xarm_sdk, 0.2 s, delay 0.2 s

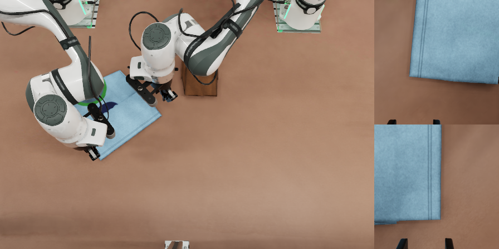R 659 -303 127, 1 -6 -100, 77 63 -3, 36. L 459 -71 144, -2 -7 -100, -71 -70 6, 36. Camera 873 28 1040, -32 -1 -95, -2 100 0
right.set_servo_cartesian([659.2, -302.6, 127.4, -178.4, 3.1, 129.5])
right.set_gripper_position(351)
left.set_servo_cartesian([459.3, -71.2, 143.6, 176.6, -1.9, -45.6])
left.set_gripper_position(346)

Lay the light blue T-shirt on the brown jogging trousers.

right.set_servo_cartesian([676.5, -310.2, 125.0, -180.0, -0.2, 136.0])
right.set_gripper_position(346)
left.set_servo_cartesian([462.6, -99.7, 123.4, 180.2, 0.2, -43.6])
left.set_gripper_position(344)
